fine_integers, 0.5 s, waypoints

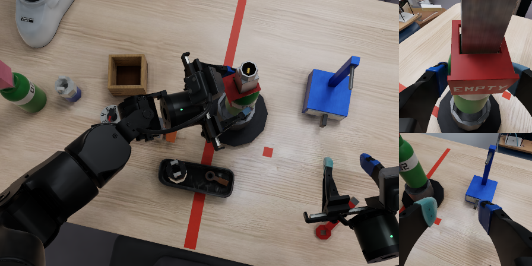R 245 -188 211, 83 30 -47, 33 -94 0, 47. L 340 -19 161, 49 -81 -32, -86 -51 -1, 54. Camera 128 11 821, 19 4 -98, 19 -98 0
24539,-18786,21099,-25114,-4284,-15126,4660,33955,-1927,16102,18842,-10794,13595,5395

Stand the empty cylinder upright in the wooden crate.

24565,-18795,21118,-25107,-4261,-15138,4700,35633,11247,19193,23113,-5477,16130,1282
